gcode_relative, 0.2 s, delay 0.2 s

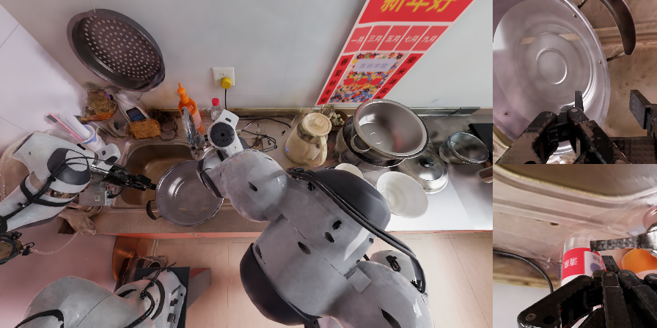R 610 107 104, 55 15 -82, -30 95 -2, 0. L 354 361 132, -3 -43 -90, 8 90 -43, 51. Camera 131 4 825, 42 -2 -91, -2 -100 2

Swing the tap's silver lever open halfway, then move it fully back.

T1 G91 G1 X-16.9 Y-6.3 Z-12.3 A-2.2 B3.8 C1.5 S0.5
T2 G91 G1 X0.0 Y0.0 Z0.0 A0.0 B0.0 C0.0 S50.4
